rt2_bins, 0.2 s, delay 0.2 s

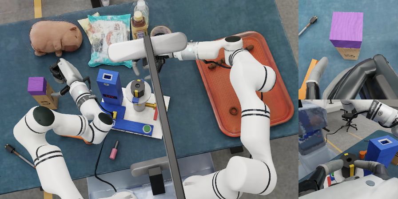R 413 -35 259, -67 65 -36, 70 71 -2, 20, tips 3 98 120, -13 117 149, -14 79 83, -30 81 74, -49 81 77. L 477 269 198, 2 63 -78, 99 -12 -7, 74, tips 9 78 137, 25 143 148, 27 71 84, 38 79 72, 51 86 60. Camera -53 46 1417, 31 -7 -95, -22 -98 0

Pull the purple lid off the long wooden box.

0 128 128 128 128 128 128 192 128 128 128 128 128 128 128 128 128 128 128 128 128 128 128 128 131 138 100 131 128 52 128 128 128 128 128 128 128 128 128 128 128 128 128 128 128
